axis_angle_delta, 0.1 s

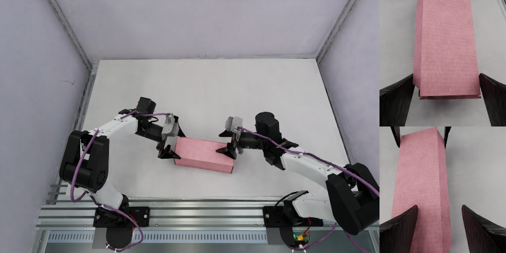R 239 -57 117, 23 92 -32, 97 -22 8, 58. L 239 88 93, -18 -90 -40, -98 20 0, 85. Camera -167 21 946, 50 4 -87, 0 -100 -4

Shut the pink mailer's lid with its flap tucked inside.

right position: 0.1 -0.1 -0.1; rotation: -0.55 0.74 -0.39 0.8
left position: 0.4 -0.2 0.6; rotation: -0.26 -0.96 -0.09 5.6; gripper: 8.5
